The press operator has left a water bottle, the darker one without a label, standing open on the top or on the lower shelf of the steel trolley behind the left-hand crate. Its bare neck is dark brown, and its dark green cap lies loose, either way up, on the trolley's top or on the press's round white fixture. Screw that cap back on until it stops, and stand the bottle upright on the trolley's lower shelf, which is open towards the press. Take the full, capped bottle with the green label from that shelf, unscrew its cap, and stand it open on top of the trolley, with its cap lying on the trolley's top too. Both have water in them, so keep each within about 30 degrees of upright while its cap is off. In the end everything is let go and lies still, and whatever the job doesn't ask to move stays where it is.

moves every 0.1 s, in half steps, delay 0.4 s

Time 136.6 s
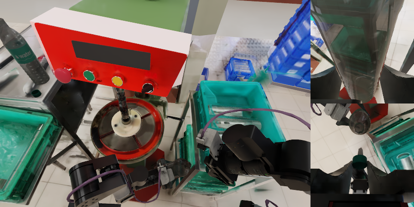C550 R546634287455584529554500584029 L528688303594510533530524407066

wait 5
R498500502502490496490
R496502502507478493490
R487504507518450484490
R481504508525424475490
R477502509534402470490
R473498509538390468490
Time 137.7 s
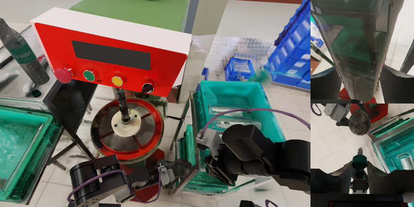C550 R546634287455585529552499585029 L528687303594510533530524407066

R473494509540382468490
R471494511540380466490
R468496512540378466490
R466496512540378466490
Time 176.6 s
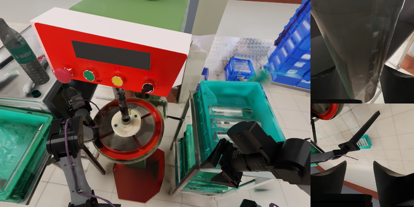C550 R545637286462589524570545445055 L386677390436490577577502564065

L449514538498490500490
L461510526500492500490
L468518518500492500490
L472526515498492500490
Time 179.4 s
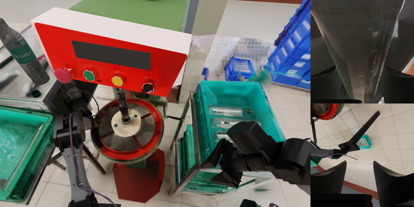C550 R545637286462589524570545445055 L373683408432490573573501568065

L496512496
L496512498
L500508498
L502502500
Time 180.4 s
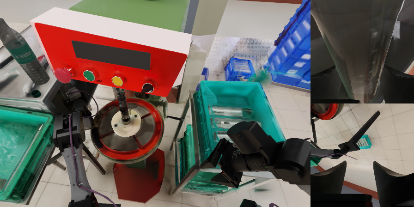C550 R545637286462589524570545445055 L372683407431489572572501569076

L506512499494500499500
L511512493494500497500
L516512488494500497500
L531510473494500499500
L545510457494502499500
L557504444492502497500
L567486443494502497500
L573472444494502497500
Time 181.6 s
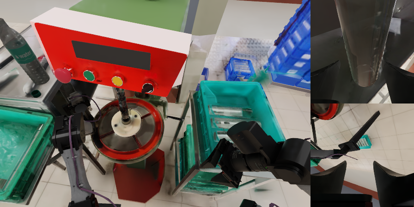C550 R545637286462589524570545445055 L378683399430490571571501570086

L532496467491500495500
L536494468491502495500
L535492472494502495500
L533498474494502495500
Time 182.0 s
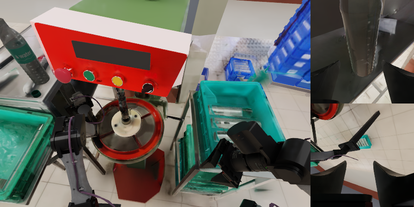C550 R545637286462589524570545445055 L384678393430491571571500570086

L531506475491502495500
L531506475491502495500
L529500475493502495500
L527502477494502495500
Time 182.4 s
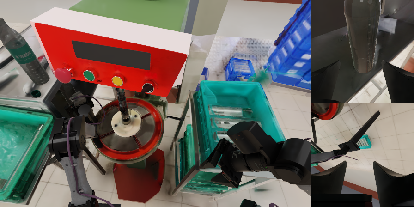C550 R545637286462589524570545445055 L387676390430492571571501571086

L524506481494502497500
L522510484492504497500
L520512484492504497500
L520510486494504497500
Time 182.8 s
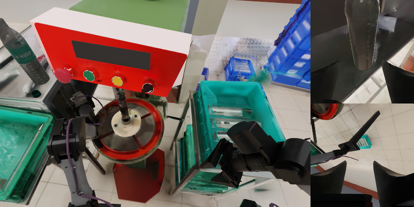C550 R545637286462589524570545445055 L389675389429494571571501571086

L520510486494504497500
L520510486494504497500
L520512486494504497500
L520510486494504497500
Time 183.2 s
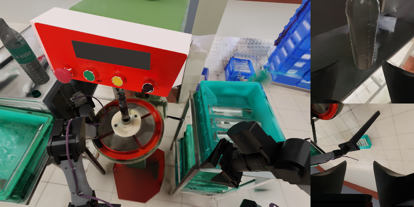C550 R545637286462589524570545445055 L389674388429494570571501571086

L519510488494504497500
L519510488494504497500
L519510488494504497500
L519510488494504497500
L519510488494504497500
L517506490
L511504495
L504502496
L502504496
L502504498
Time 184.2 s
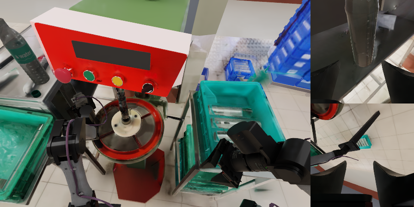C550 R545637286462589524570545445055 L391675387430496571571501570086

L502504498
L502502498
L502504498
L502502498
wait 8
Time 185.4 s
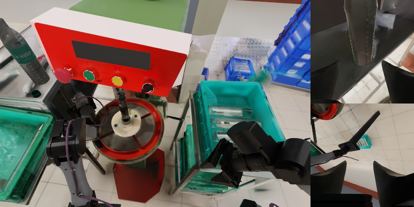C550 R545637286462589524570545445055 L391675387430497572572501570086

hold
hold
hold
hold
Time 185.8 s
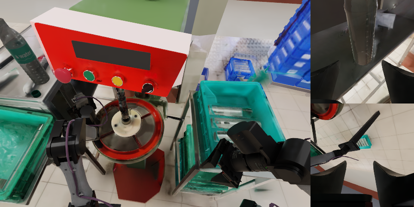C550 R545637286462589524570545445055 L391675386430497572572501570086

hold
hold
hold
hold
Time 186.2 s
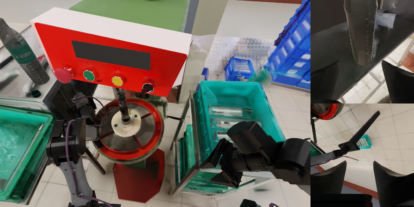C550 R545637286462589524570545445055 L391675386430497572572502570086

done
